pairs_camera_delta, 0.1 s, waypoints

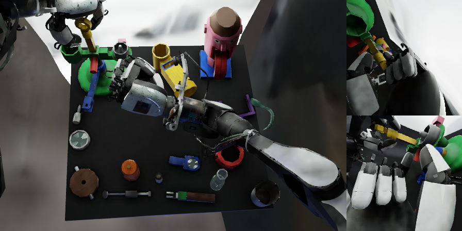R -101 -119 813, -52 -42 75, 84 -8 53, 20, tips 42 89 60, 44 44 65, 24 70 -1, 38 69 -17, 50 68 -32. L -196 -183 783, 25 55 79, 64 -71 29, 27, tips 22 -93 76, 22 -39 77, 20 -72 15, 37 -71 4, 53 -69 -8. Camera 854, 0 -37 -93

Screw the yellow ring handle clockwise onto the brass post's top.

R: position x=+2 y=-2 z=+0 rotation rx=+0.0 ry=-0.6 rz=+0.0 grip=+5 thumb thumb_x=+0 thumb_y=-1 thumb_z=+0 index index_x=+0 index_y=+1 index_z=-1 | L: position x=+2 y=-2 z=-4 rotation rx=+0.1 ry=+1.3 rz=-0.5 grip=+14 thumb thumb_x=+0 thumb_y=-3 thumb_z=+1 index index_x=+0 index_y=+2 index_z=+0
